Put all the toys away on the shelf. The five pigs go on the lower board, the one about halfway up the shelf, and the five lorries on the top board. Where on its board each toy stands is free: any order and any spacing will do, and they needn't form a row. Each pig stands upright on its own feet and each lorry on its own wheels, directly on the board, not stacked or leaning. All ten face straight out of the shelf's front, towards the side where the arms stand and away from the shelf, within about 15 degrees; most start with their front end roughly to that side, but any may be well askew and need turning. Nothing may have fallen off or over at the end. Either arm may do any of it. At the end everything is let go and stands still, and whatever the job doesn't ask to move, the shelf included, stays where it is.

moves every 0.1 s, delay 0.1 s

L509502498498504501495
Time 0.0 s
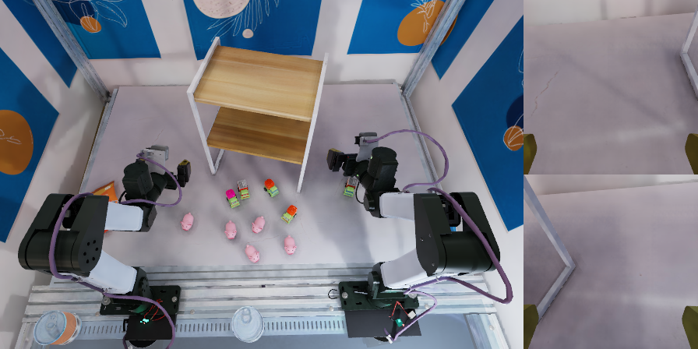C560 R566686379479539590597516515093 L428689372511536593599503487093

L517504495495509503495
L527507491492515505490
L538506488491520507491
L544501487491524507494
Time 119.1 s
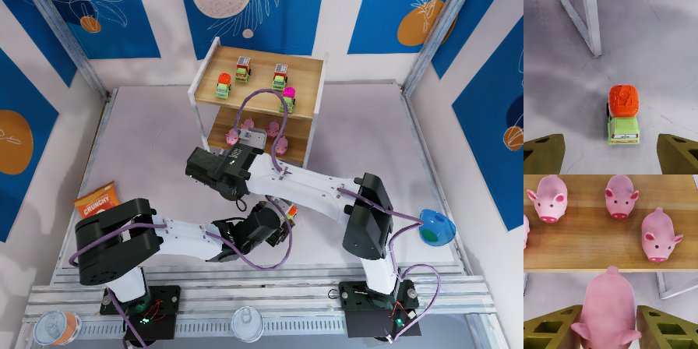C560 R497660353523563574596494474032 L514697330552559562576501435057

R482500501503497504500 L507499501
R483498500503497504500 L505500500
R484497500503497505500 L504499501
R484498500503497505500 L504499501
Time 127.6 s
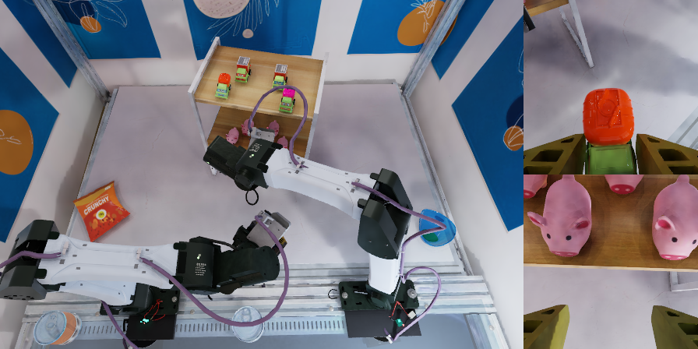C560 R501668355513576564598500480052 L506663305549557566577508436030

R517515490488501502500 L466464493503494503500
R517516489488500502500 L466463496503494503500
R516516488490500502500 L467462499503494503500
R514516488491500502500 L466463502503494503500
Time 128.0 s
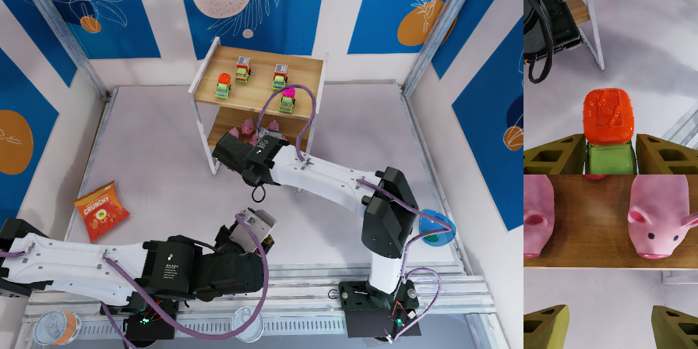C560 R505671355514580558597499477052 L499650302547556568579508439030

R512515489493500502500 L466464504503495503500
R510514491495500502500 L467464507503494503500
R509514493496501502500 L468463510503494503500
R507513494498501503500 L470463512503494503500
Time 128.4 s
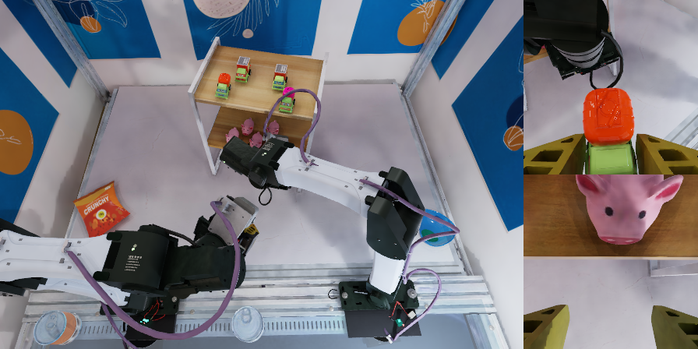C560 R510675353517583554597496476052 L491637303545555570581506442030

R505512496500501503500 L471464516502493503500
R504511497502502503500 L471464520502492502500
R503509499504502503500 L473464521502492502500
R501507500507502502500 L480468524501492503500
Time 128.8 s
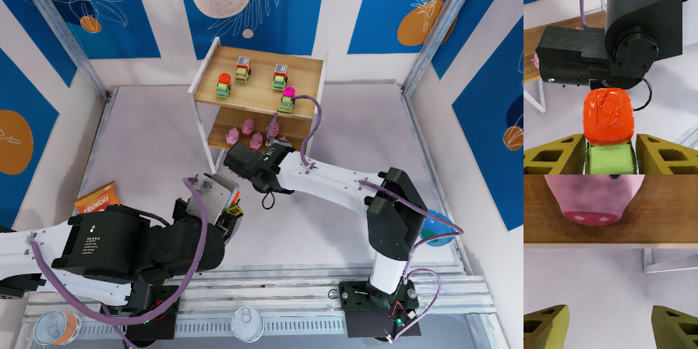C560 R512679351519583553597494475052 L484624307543554572585503447029

R500506500509502500500 L487472528500492505500
R500504501509502500500 L495481525500493506500
R496504498510502500500 L504490526499495507500
R495506497510501499500 L510494527498496507500
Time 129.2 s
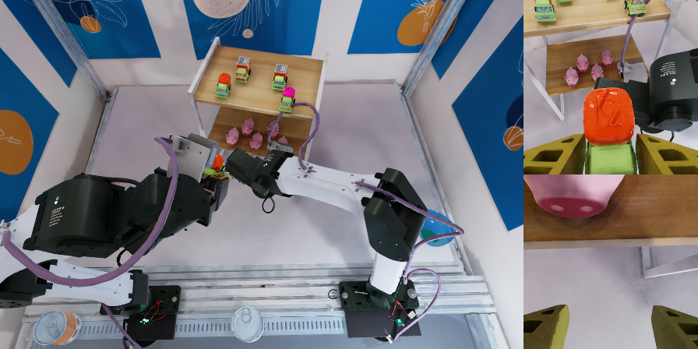C560 R512681352521579557596495472052 L479612316535552578591500458030

R493506494510501499500 L514496534498495506500
R492506493509501498500 L518498535498496505500
R491506492508501498500 L520503536498497504500
R492507491508501497500 L523504537498498502500
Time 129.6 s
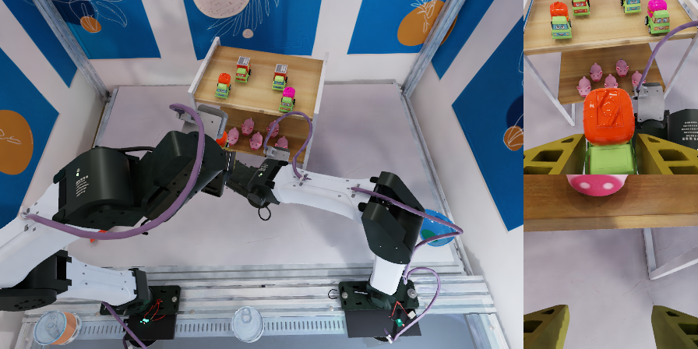C560 R510679350521573564596498471052 L481610327526555580595503468029

R492507491507500497500 L524504539499498500500
R492507490507500497500 L525502539499498498500
R495507493505500497500 L522500528
R496507494504500497500 L521500525
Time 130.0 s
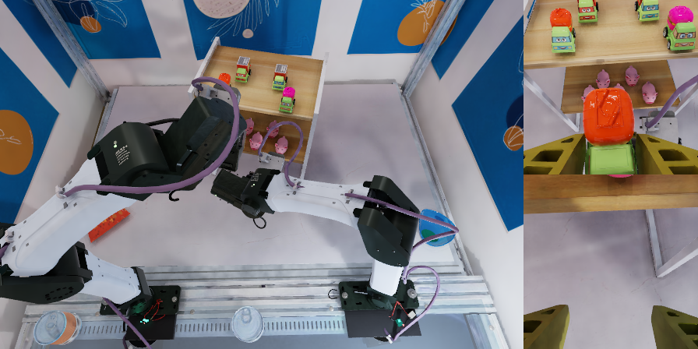C560 R506679347521568570596500471052 L484612339519558579596504474030

R498507495504500497500 L519501523501501498500
R497506494503500497500 L518501525
R497506494503500496500 L518502523501500498500
R498507494502500496500 L517502520
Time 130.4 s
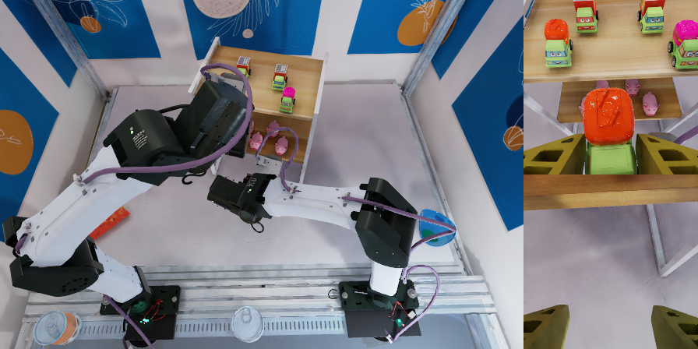C560 R505678346521565573596502471052 L487612345518558579597503476029

R499506495502500496500 L516500517
R500505495501499496500 L515499516502501497500
R500505496501499495500 L515500515
R500505495501499495500 L515501515
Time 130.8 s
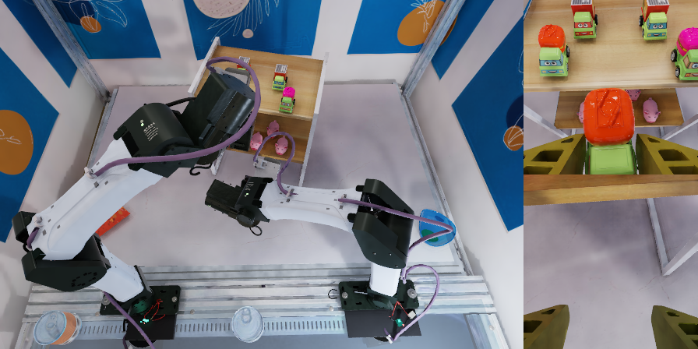C560 R504678345521564574596503471052 L488613349517558579597503477029

R500505495501499495500 L515501516501501498500
R501506495500499495500 L514501514
R502506496499499495500 L513500511
R502507497499499495500 L512501508
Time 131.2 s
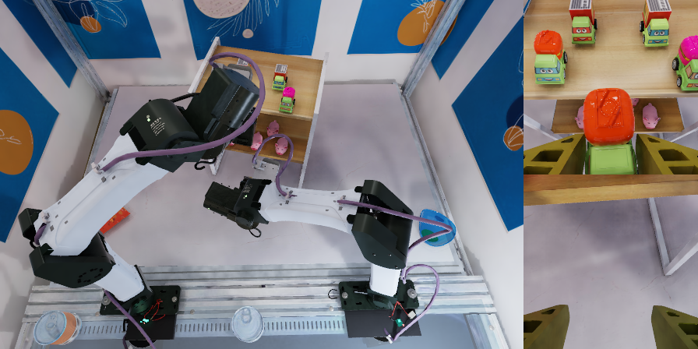C560 R503678345521562575596503471052 L489613351517558580597502478029

R502507497499499495500 L511500507
R502507497499499495500 L511500507
R502506497499499495500 L511500507
R502503498499500497500 L510500507
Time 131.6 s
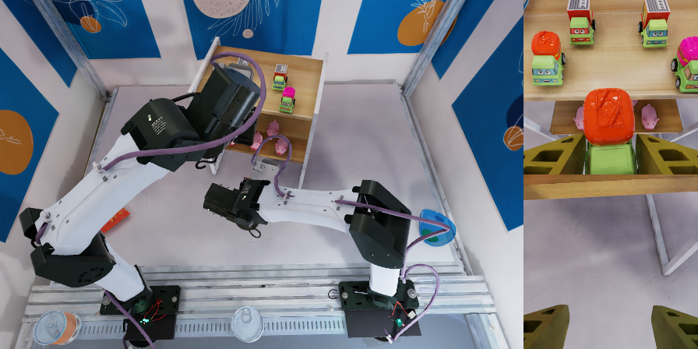C560 R503679345522562575596501471052 L490613352518558580597501477029

R502501499 L507500505
L503499502
hold
hold
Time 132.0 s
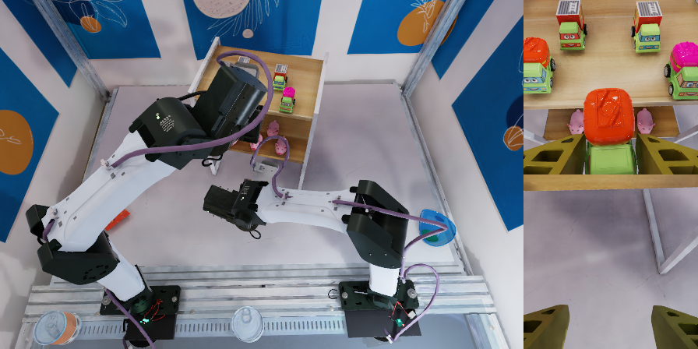C560 R504679344523562575596499471052 L492614354519557580597501476029

hold
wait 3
L500501505500502501500
L502502512500504501500
L504504519500506500500
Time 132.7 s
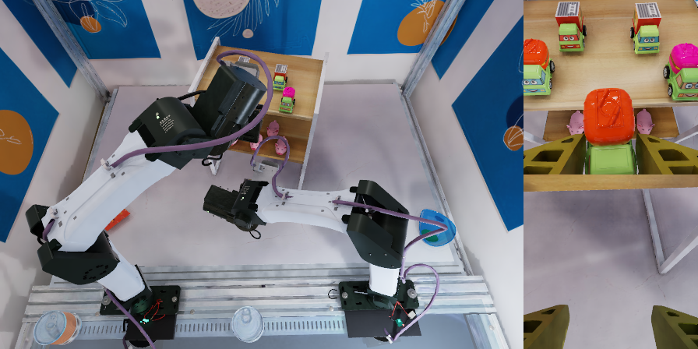C560 R504679344523562575596499471052 L492614354519557580597501475029

L508506524500509500500
L512511527500508501500
L515516527499506501500
L516517524499505501500
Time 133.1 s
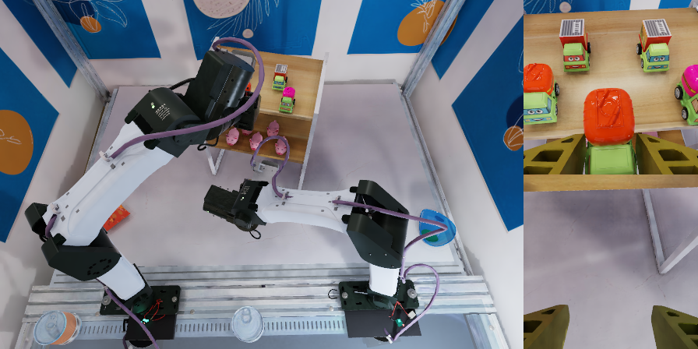C560 R504679344523562575596499471052 L491614362523556579596501472029

L514515520499504501500
L511510516
L509508513
L508507511
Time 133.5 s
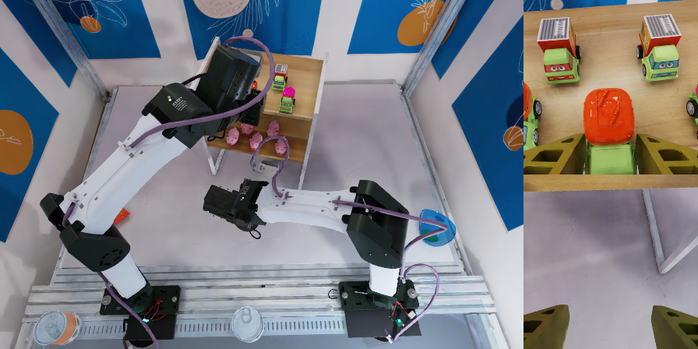C560 R504679344523562575596499471052 L494618368524558578595502469029

L507506511
L507508511
L507510511
L507510510
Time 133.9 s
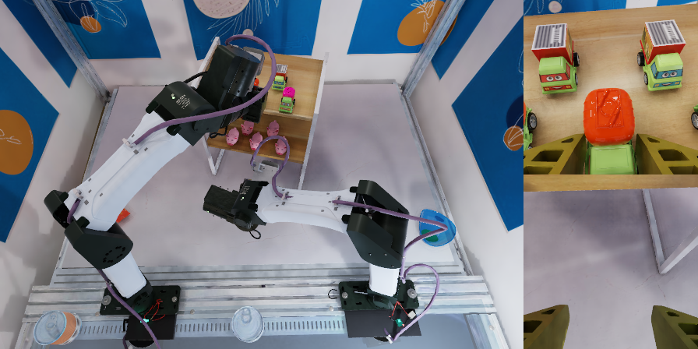C560 R504679344523562575596499471052 L495619370525557578595501469029

L506508507
L505506505
L504506504
L504506503
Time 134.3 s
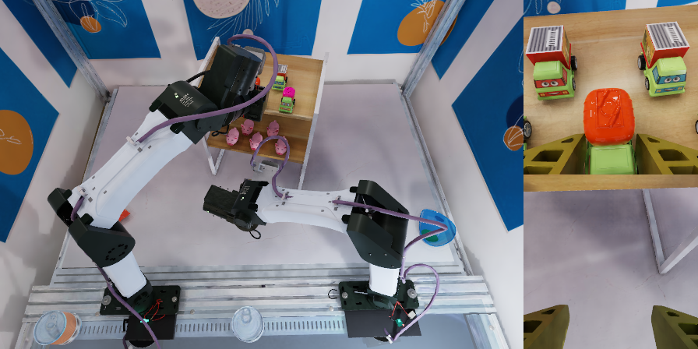C560 R504679344523562575596499471052 L495620372525557578595501468029

L504506503
L504506503
L503506503
L502505502
L501502501
hold
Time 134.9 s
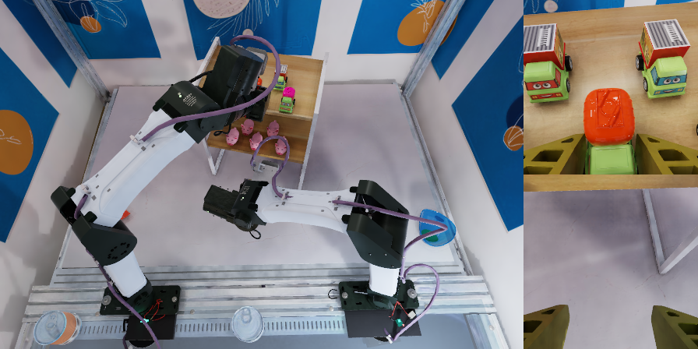C560 R504679344523562575596499471052 L496621372526557578595501468029

hold
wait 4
L500501499500500500529
L500501499500500500529
L500501499500500500517
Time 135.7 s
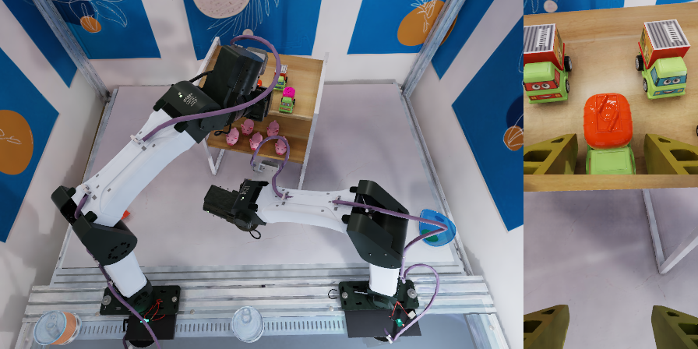C560 R504679344523562575596499471052 L496621373526557578595501468049

hold
hold
hold
L497496492
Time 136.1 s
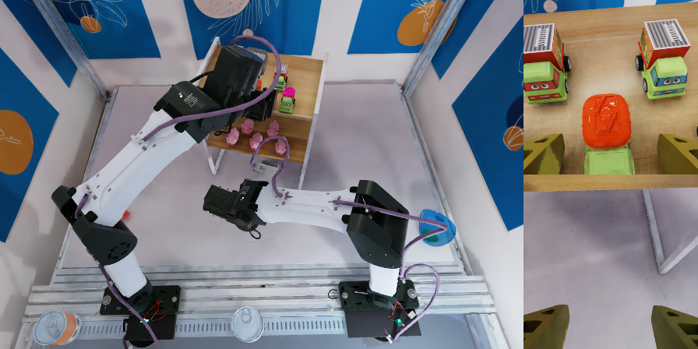C560 R504679344523562575596499471052 L496621373526557578595501468057

L494489486
L492486479
L488484476
L487483472
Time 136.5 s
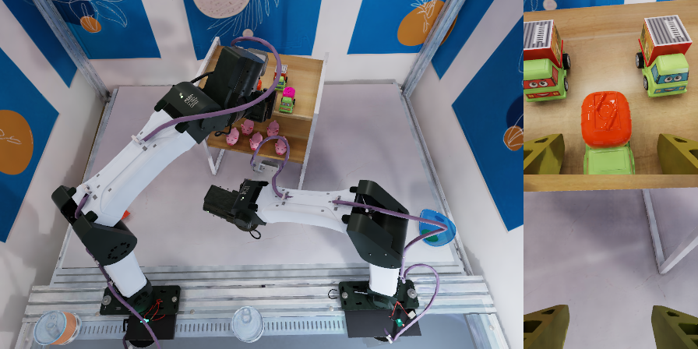C560 R504679344523562575596499471052 L496621372526558578595501468057

L486484473
L486487477
L486491482499497501500
L486494483499496501500
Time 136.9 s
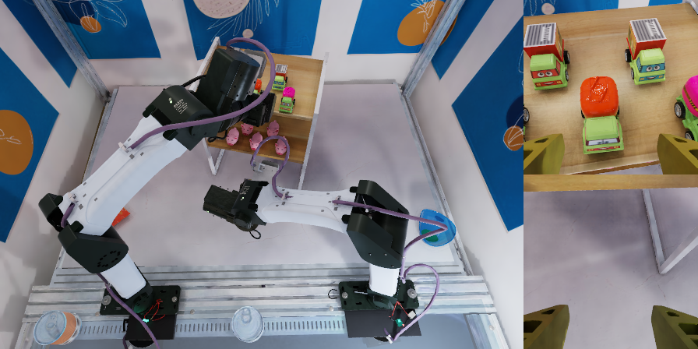C560 R504679344523562575596499471052 L496618367528556578594501466057

L486493482499496501500
L486492481499497501500
L485490482500497501500
L485491485500497500500
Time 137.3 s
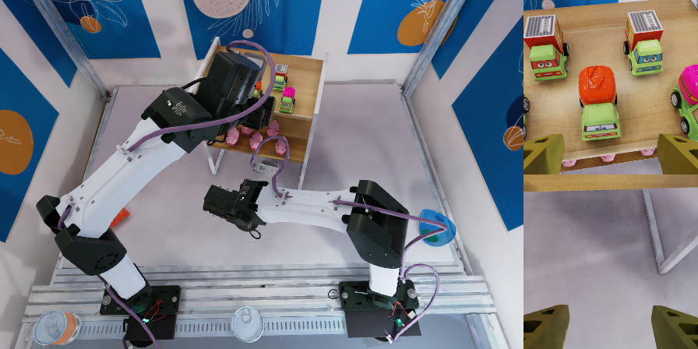C560 R504679344523562575596499471052 L495618365528557577594501466057

L486492487500497500500
L488493489499497501500
L489494490499497501500
L489494490500497501500
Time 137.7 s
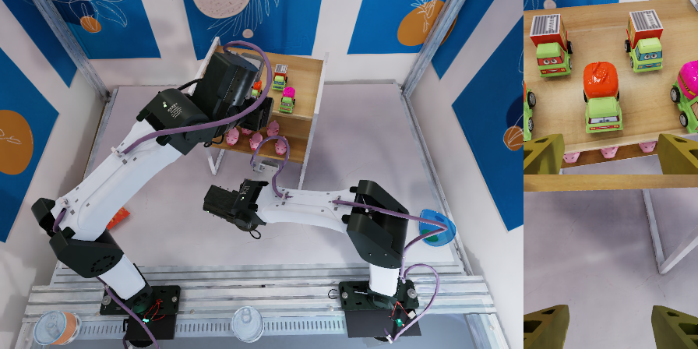C560 R504679344523562575596499471052 L494617364527557577594501466057

L490492491500497500500
L491491492
L492492494
L495493496
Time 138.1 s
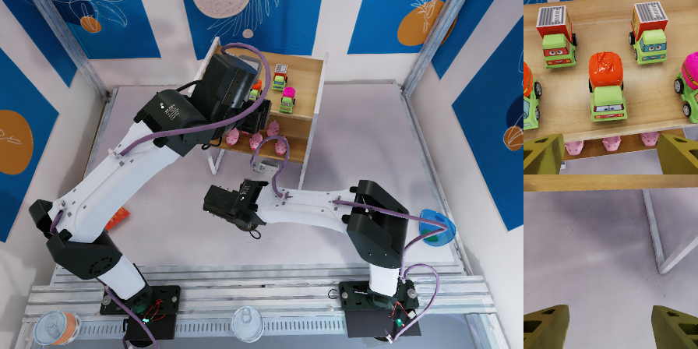C560 R504679344523562575596499471052 L493617362525558577595502468057

L499494498
L501496500
L501498501
L501500501
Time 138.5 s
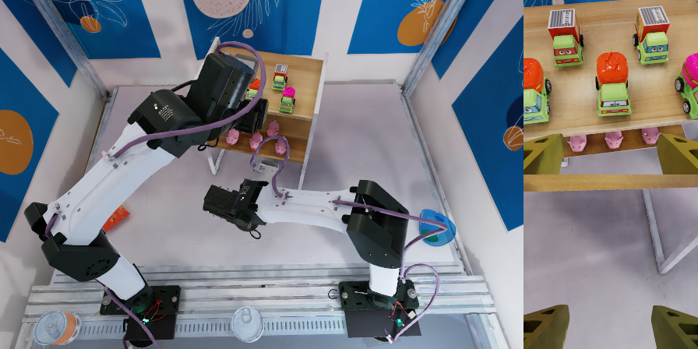C560 R504679344523562575596499471052 L492616361525558578595501469057

L501501501
L501500501
hold
hold
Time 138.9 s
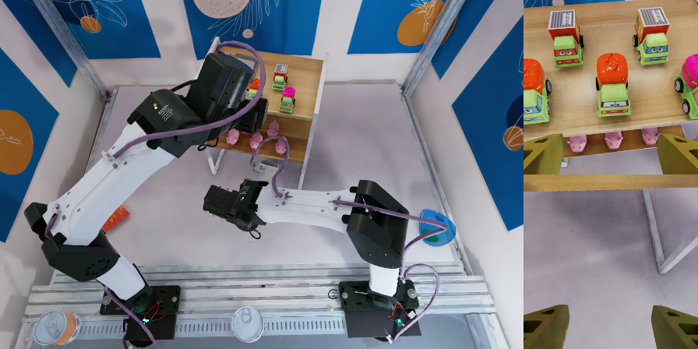C560 R504679344523562575596499471052 L492615361525558578595501469057

hold
hold
hold
hold
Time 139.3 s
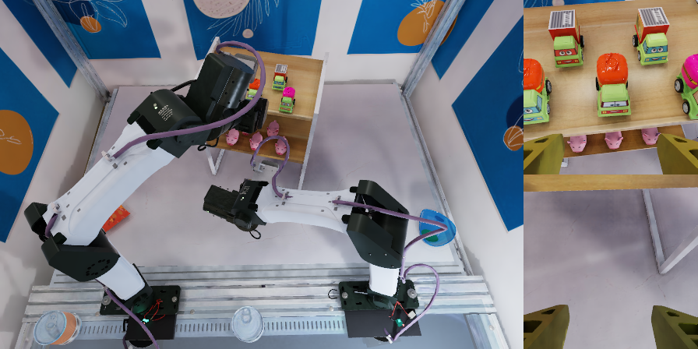C560 R504679344523562575596499471052 L492615361525558578595501469057

hold
hold
hold
L501501501
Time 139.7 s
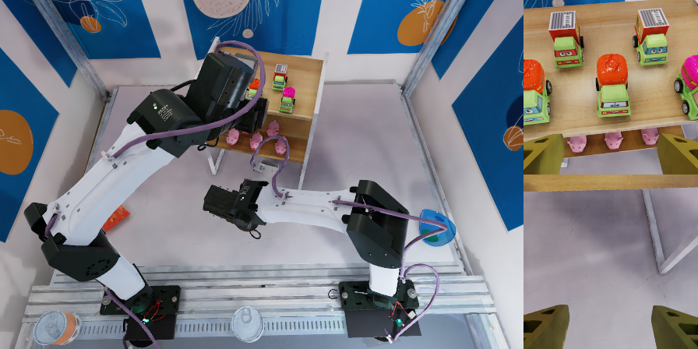C560 R504679344523562575596499471052 L492615361525558578595501469057

L501501501
hold
hold
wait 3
L502501501
done
